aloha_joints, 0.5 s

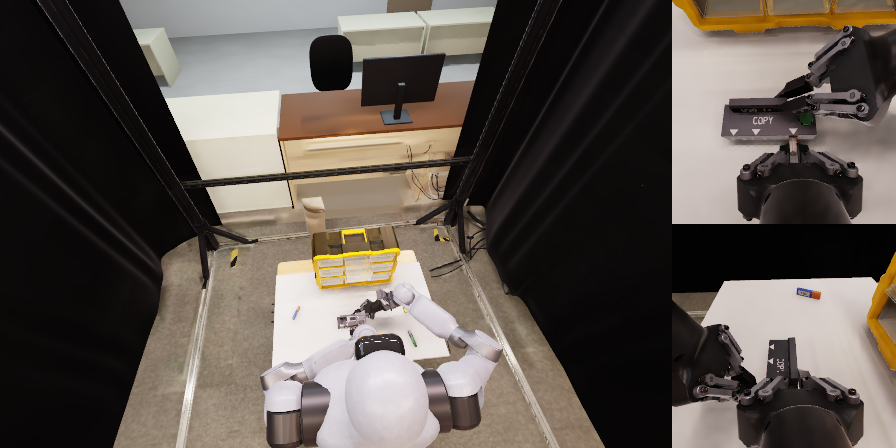R joints -31 53 -23 81 14 -10 -58, 423 -13 49, 1 77 -64, 100 -1 0, 13. L joints 40 -74 37 -101 -90 22 -86, 370 -32 16, 43 0 -91, 0 -100 0, 11. Camera -80 74 1383, 63 -3 -78, -9 -100 -3
[0.705, -1.300, 0.648, -1.767, -1.567, 0.381, -1.508, 0.12, -0.545, 0.917, -0.409, 1.417, 0.245, -0.168, -1.020, 0.14]

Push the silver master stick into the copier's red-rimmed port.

[0.594, -1.251, 0.765, -1.818, -1.661, 0.285, -1.526, 0.28, -0.544, 0.915, -0.413, 1.423, 0.240, -0.167, -1.020, 0.29]
